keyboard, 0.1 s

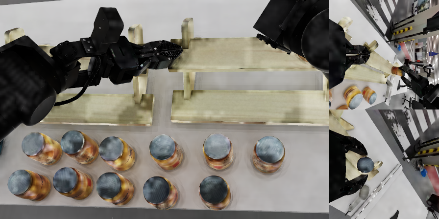R 171 656 392, 35 87 35, 72 -1 -69, 75. L -113 702 408, 76 55 35, 41 1 -91, 0. Camera 853, -18 92 36, 98 19 0

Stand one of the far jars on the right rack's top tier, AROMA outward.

R> a6 r6 s7 q2 j1 z10
